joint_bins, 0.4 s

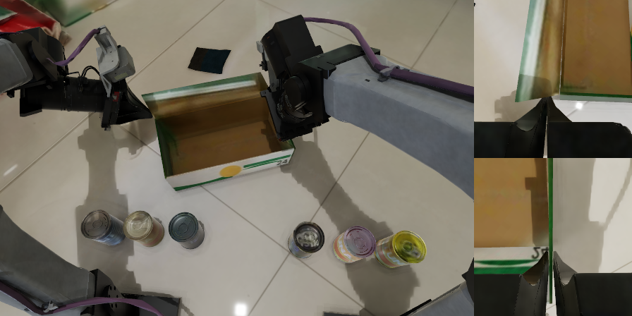R joints 28 104 75 -36 5 6, 353 -52 83, 40 12 -91, 36 -93 4, 5. L joints 20 107 74 -53 59 85, 369 233 112, 34 -79 -51, -92 -39 0, 0. Camera 50 4 577, 44 7 -90, 8 -100 -4

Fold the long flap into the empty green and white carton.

128 128 128 128 128 128 0 119 95 96 136 110 115 0
